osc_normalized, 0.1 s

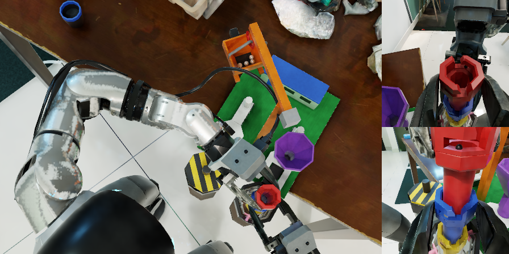R 223 -109 102, 31 95 -9, 95 -31 0, 40. L 225 -103 163, -6 -97 -26, -100 6 -2, 40. Camera 82 -61 987, 18 16 -97, 66 -75 0

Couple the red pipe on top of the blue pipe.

[-0.005, 0.003, 0.002, 0.000, -0.002, 0.070, 1.00, -0.002, 0.001, -0.001, 0.000, 0.002, -0.108, 1.00]
